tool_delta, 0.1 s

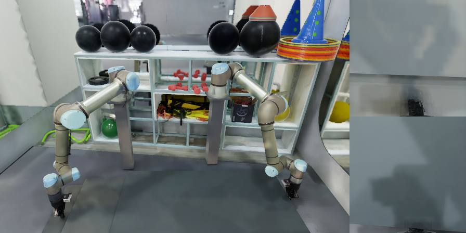R 821 1210 1086, 0 100 -1, -9 1 100, 0. L -730 1199 930, 0 100 -5, 9 -5 -99, 0. Camera 349, 0 45 89, 100 0 0

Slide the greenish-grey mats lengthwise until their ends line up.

R510500500500500500500 L429474498500500500500
